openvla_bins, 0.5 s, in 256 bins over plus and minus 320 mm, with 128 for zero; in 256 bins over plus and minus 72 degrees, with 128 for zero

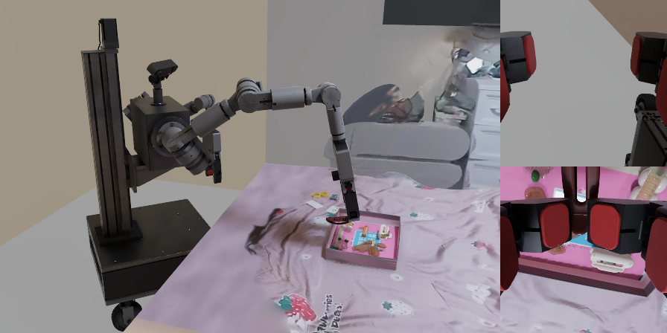R 367 183 1740, 23 93 30, 9 -33 94, 2. L -211 60 2805, 2 94 34, 38 30 -87, 106. Base. Head -52 38. Camera 859, 0 -94 -34

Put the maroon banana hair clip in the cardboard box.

141 127 123 131 153 129 0 128 128 128 128 128 128 255 128 128 128 128 128
